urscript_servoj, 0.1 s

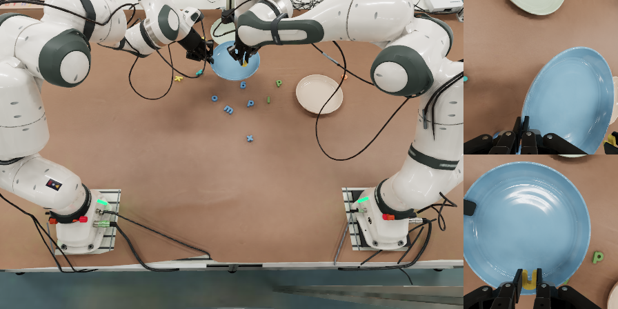R joints 33 32 13 -87 -9 119 26, 515 -43 190, 2 1 -100, 38 -93 0, 21. L joints -23 30 -10 -104 -41 143 1, 560 85 140, -1 -54 -84, -2 -84 54, 6. Camera -264 29 1087, 40 -2 -92, -2 -100 1
servoj([0.5709, 0.5511, 0.2212, -1.5117, -0.1561, 2.0734, 0.4565]) # right
rq_move(195) # right
servoj([-0.3950, 0.5154, -0.1735, -1.8174, -0.7145, 2.4890, 0.0242]) # left
rq_move(239) # left

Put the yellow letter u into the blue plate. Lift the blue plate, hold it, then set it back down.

servoj([0.5884, 0.6501, 0.2081, -1.3421, -0.1549, 1.9853, 0.4839]) # right
rq_move(255) # right
servoj([-0.4098, 0.5365, -0.1524, -1.7661, -0.6768, 2.4677, -0.0231]) # left
rq_move(254) # left
